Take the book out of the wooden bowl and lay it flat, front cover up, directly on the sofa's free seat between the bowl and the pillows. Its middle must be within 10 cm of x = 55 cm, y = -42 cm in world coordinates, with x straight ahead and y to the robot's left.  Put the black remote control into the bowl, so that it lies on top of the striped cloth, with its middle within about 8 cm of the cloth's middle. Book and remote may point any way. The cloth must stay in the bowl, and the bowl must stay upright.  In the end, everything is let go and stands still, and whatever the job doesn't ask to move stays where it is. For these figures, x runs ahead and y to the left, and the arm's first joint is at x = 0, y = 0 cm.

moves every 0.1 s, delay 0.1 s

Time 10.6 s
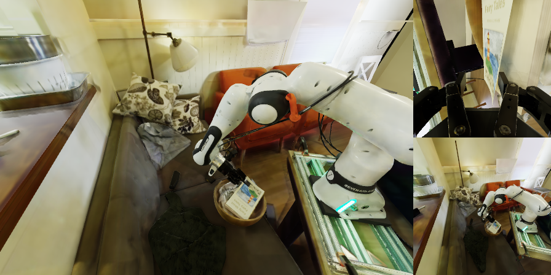C538 R557678369575539447477591534049e551549366

R499505498
R500504499
R501502500
R502500500
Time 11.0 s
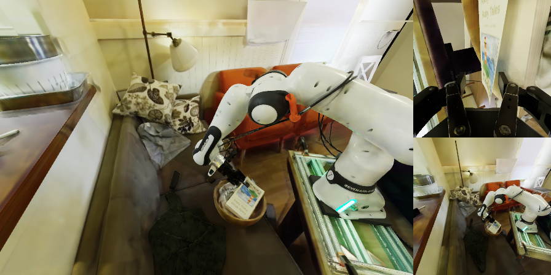C538 R556680369574541446476591535049e551549366

R502499500
R502499500
R502498500
R501498500
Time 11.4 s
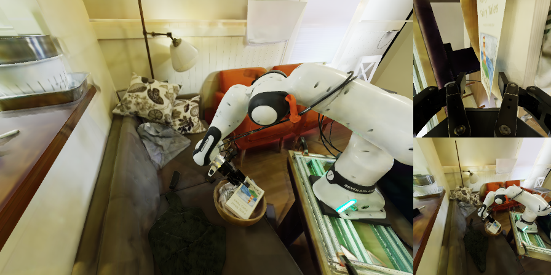C538 R556680369574541446476590535049e551549365

hold
hold
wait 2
R500498500499500501460
R500498500499500501460
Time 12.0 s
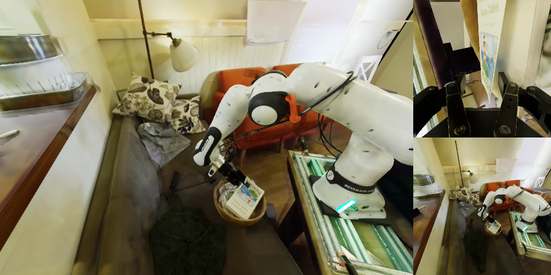C538 R556680369574541447476590535047e551549365

R500498500499500501460
R500498500500500500462
R500498499499501500472
R501497499499501500481
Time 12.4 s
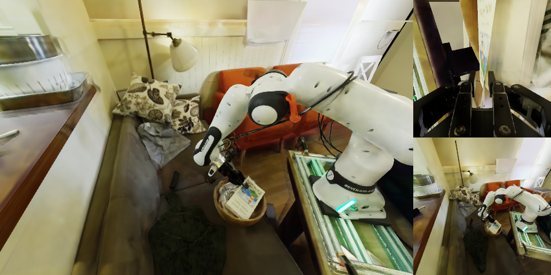C538 R556680369574541447475590535016e551549365

R501498499499500500484
R501498499499500500485
R501499499499500499485
hold
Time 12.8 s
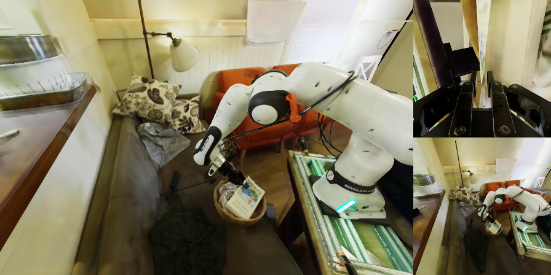C538 R556680369574541446475590535015e551548365

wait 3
R501489499502500502490
R502480498504500505490
R504463497507500510490
R504449496510500514490
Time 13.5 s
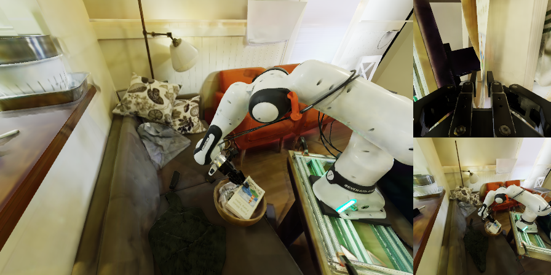C538 R557678369572545447473589537015e552541364

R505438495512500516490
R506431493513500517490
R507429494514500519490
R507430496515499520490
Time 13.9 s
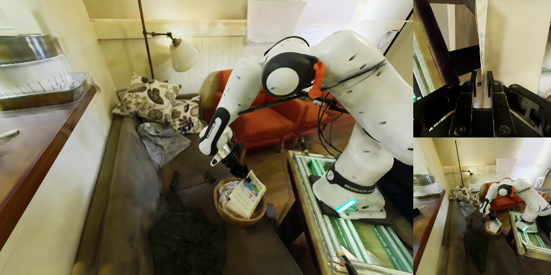C538 R557662369564560452460579546015e559518359

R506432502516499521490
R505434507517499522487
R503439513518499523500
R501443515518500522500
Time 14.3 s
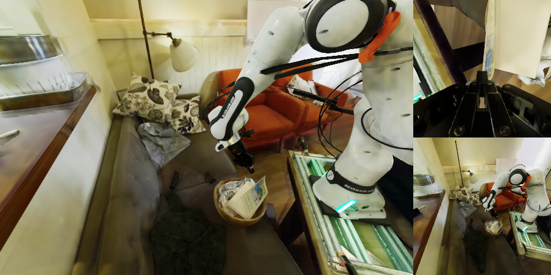C538 R558644370551577462446563555000e574495352

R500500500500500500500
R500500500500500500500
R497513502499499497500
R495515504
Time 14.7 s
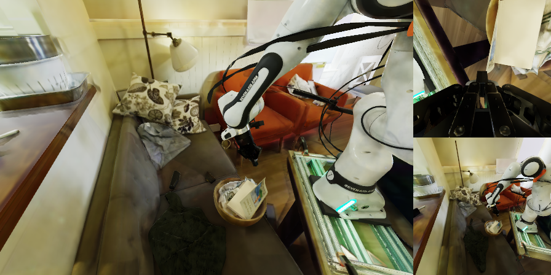C538 R561637370546581464442558557000e585486349

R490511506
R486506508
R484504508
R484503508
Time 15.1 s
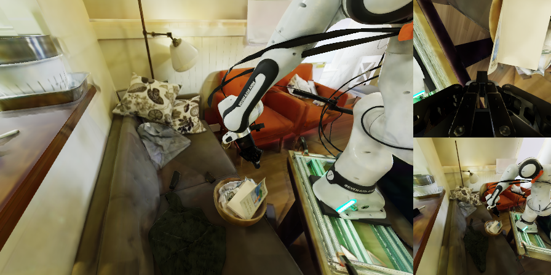C538 R562639370548580464443560556000e582487350

R486503507
R491503504
R496503502
hold
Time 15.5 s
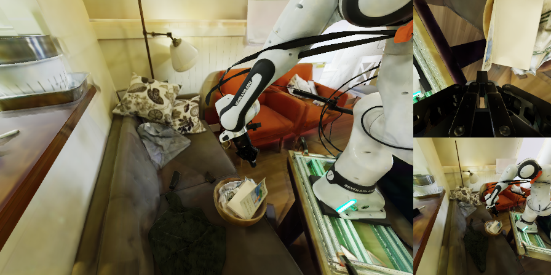C538 R558640372547581464442558557000e581488350

hold
hold
R501498499
R501498499
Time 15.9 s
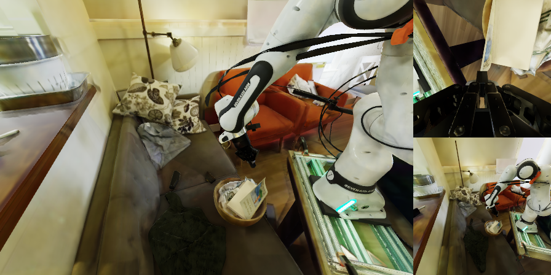C538 R558640372547581465442559557000e580489350

R502505496503502502514
R503513494506503505514
R505522491510504508528
R508527488513505510519
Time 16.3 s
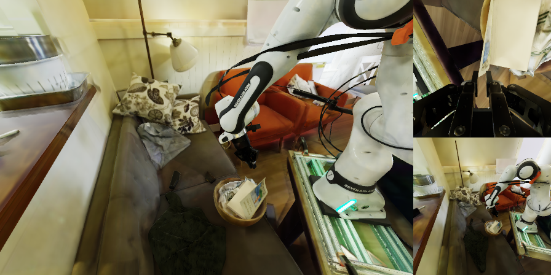C538 R558643371544583466441555559014e580489349

R510528486514505510532
R510526485514505510526
R510524486512505509531
R509522488511505509522
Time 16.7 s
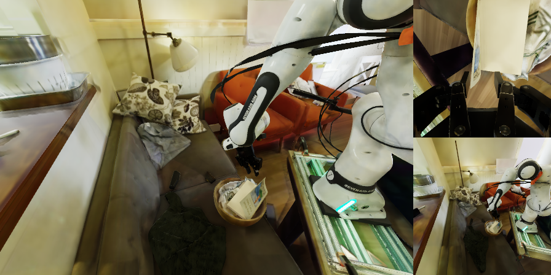C538 R559652367535590475439542567046e579489347

R511527490509505507513
R512530492508504505500
R511526495506502503500
R511525498504501502500
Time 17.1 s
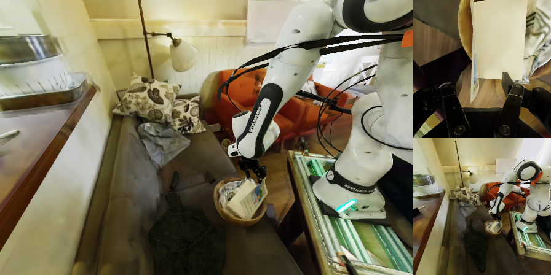C538 R562660363529594480439534572059e575492347

R509522500502501502500
R509520501
R507517502
R505513502
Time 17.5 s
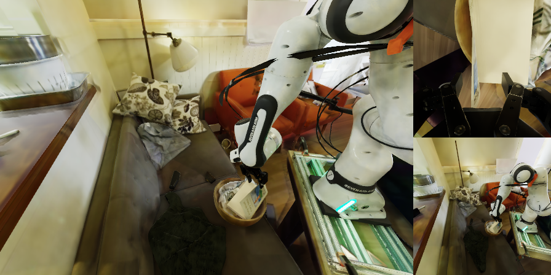C538 R564665362529594481440534573059e571495348

R504510501502500502484
R503508500502500502484
R503508499502499502487
R505508498
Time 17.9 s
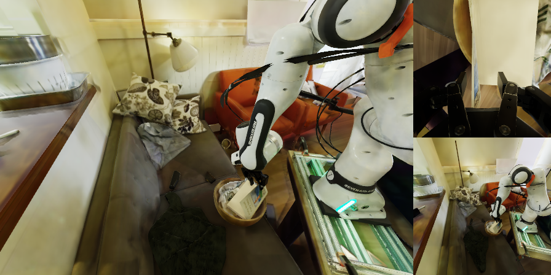C538 R565668361529594481440533573043e569497349

R506507499
R505505501
R505503502
R504501503
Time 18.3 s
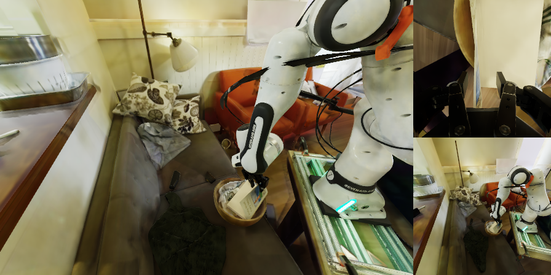C538 R566669360529594481440533573044e568499349

R503501503
R503500503
R503500503
R503500502
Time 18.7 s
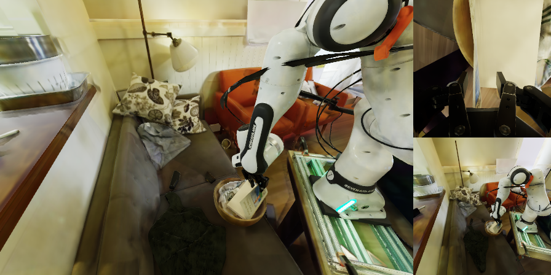C538 R566670361528594482439532573044e568499350

R503500501
hold
hold
hold
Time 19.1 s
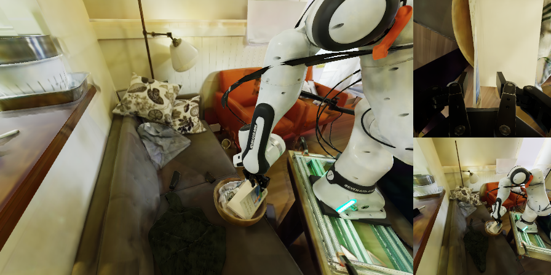C538 R567670361528595482439531573044e569499351

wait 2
R501496498499501501500
R503494496
R505492495
R506489495
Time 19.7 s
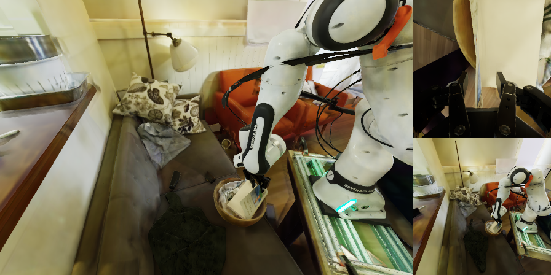C538 R568670360527594482439532573044e569499351

R503490496499500501486
R501491497499500501486
R500492499499500501489
R500494499
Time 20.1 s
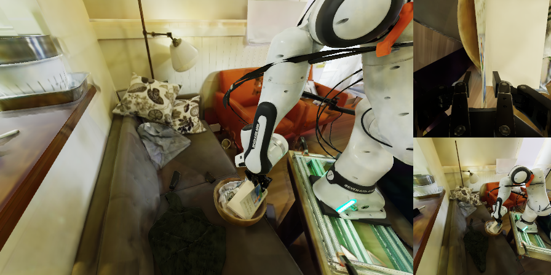C538 R569669360527594481439532573029e570497351

R500494499
R499495499
R499495499
R500496499
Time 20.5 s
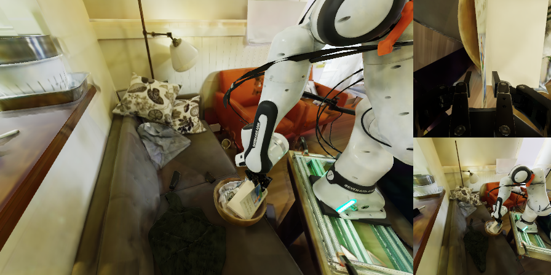C538 R568668360526595481439531573030e571497351

R500497499
R501499499
hold
R501501499499500500470
